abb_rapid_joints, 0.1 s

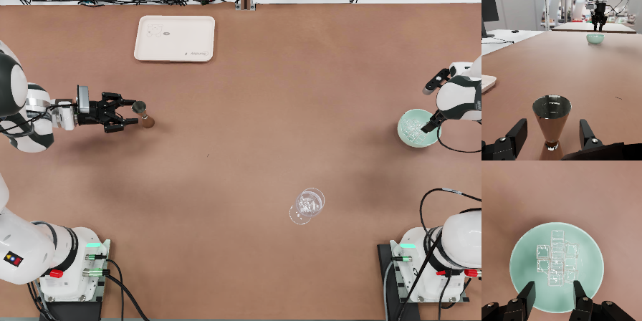R joints 0 -6 -9 -157 -2 151 -49, 384 -584 100, -2 -1 -100, 69 -73 0, 48. L joints -29 28 38 -144 -94 94 164, 436 375 98, 20 -93 -32, -98 -21 1, 64. Camera -78 15 1020, 35 1 -94, 0 -100 -1
T_ROB_R: MoveAbsJ [0.3,-5.5,-9.0,-157.2,-2.0,150.9,-49.3], vmax, fine, tool0;
T_ROB_R: g_MoveTo 48.0;
T_ROB_L: MoveAbsJ [-28.7,27.6,37.9,-143.5,-94.4,94.1,163.8], vmax, fine, tool0;
T_ROB_L: g_MoveTo 64.2;

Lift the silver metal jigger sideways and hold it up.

T_ROB_R: MoveAbsJ [0.9,-2.9,-9.1,-157.1,0.2,153.9,-50.4], vmax, fine, tool0;
T_ROB_R: g_MoveTo 49.0;
T_ROB_L: MoveAbsJ [-28.6,32.9,35.6,-140.4,-97.0,93.7,165.4], vmax, fine, tool0;
T_ROB_L: g_MoveTo 64.3;
